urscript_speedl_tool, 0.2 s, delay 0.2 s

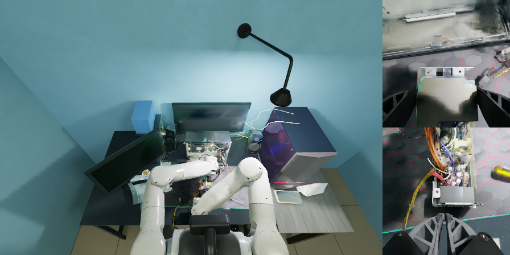R 52 1103 324, 7 91 41, 99 0 -15, 5. L 107 1113 543, 5 94 34, 99 0 -16, 68. Camera 1165, -1 76 65, 100 1 0

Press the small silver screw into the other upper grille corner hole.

speedl(in_tool([0.002, -0.005, 0.002, 0.00, 0.00, 0.00]), a=5) # right
rq_move(255) # right
speedl(in_tool([0.000, 0.000, 0.000, 0.00, 0.00, 0.00]), a=5) # left
rq_move(172) # left
